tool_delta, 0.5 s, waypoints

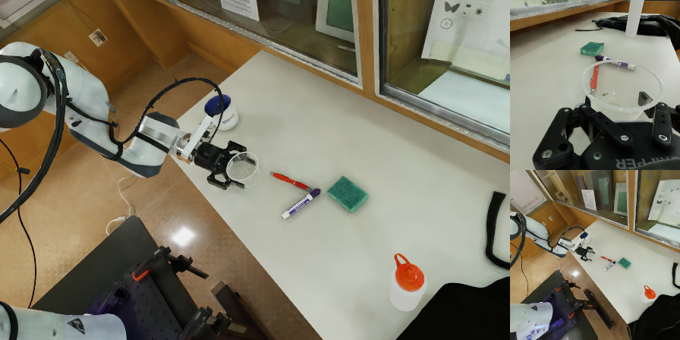R -251 663 465, 83 34 -43, -46 1 -89, 75. Camera 700, -28 78 56, 94 33 0

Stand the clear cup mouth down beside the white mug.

R535501488500500499501
